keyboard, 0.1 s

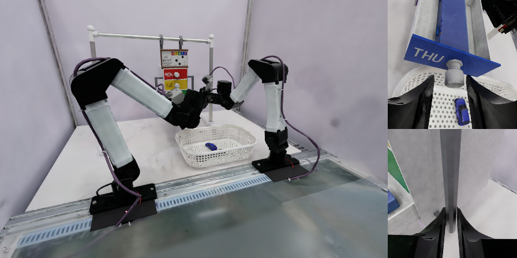R -6 273 1005, -90 -3 44, 44 -1 90, 12. L -33 283 756, -23 16 96, 82 -49 28, 40. Camera 456, 0 40 91, 100 0 0

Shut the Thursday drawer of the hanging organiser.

R> x12 L> d1 x40
